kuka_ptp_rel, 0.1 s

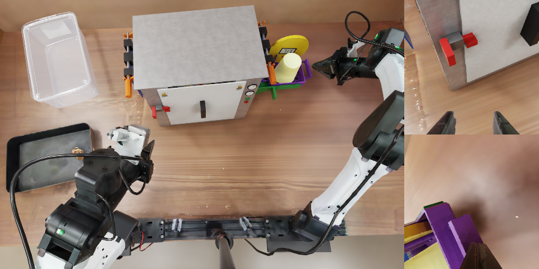R joints -25 132 108 -47 -47 22, 509 -355 102, 50 56 -66, -41 -52 -75, 0. L joints -25 33 40 -43 -3 -1, 216 169 231, 76 -28 -58, -35 -94 -1, 26. Camera 64 30 783, 30 0 -96, -2 -100 -1

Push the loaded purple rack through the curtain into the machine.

R: PTP_REL {A1 0.48, A2 -0.34, A3 -0.55, A4 0.23, A5 0.08, A6 0.30}
L: GRIP(25.5)
